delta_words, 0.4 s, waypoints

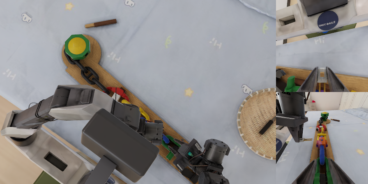R 126 1074 14, -53 69 49, 67 0 74, 27. L -11 1095 6, 6 95 -29, -75 23 61, 19. Camera 1190, 0 98 18, 100 0 0

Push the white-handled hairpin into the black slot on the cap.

R left 2 up 1 tipaway 0 open 1 L right 6 down 18 away 5 cw 1 tipleft 1 close 19
